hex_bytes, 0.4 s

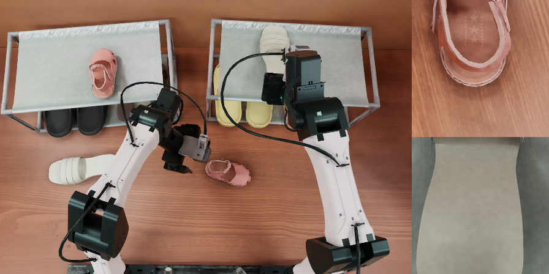R 193 680 340, 3 76 65, 100 0 -6, 72. L -34 846 189, 51 84 -18, -31 -1 -95, 91. Camera 969, 0 96 28, 100 0 0

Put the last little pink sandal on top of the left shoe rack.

7FA80081B8027EE7FD3828747D58487F681B83F065
